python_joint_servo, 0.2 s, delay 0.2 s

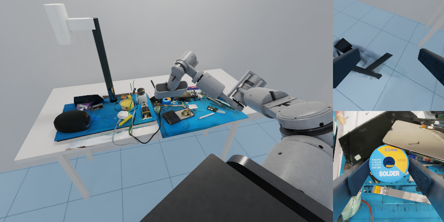R joints -36 44 60 -86 35 91 41, 611 -571 28, 51 -27 -82, -47 -88 0, 58. L joints -80 -91 104 -98 19 43 -23, 516 411 -230, 74 0 -67, 2 -100 2, 94. Torso joints 57. Base. Head -43 38. Camera 40 -39 551, 58 -54 -61, -68 -73 0
right.servo_j([-0.635, 0.770, 1.045, -1.497, 0.604, 1.593, 0.719])
right.gripper.move(0.058)
left.servo_j([-1.401, -1.588, 1.822, -1.718, 0.333, 0.754, -0.396])
left.gripper.move(0.094)
torso.move(0.057)
base.move(0.000, 0.000, 0.000)
head.move(-0.748, 0.662)

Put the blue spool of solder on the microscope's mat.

right.servo_j([-0.618, 0.743, 1.045, -1.619, 0.640, 1.704, 0.771])
right.gripper.move(0.051)
head.move(-0.747, 0.662)
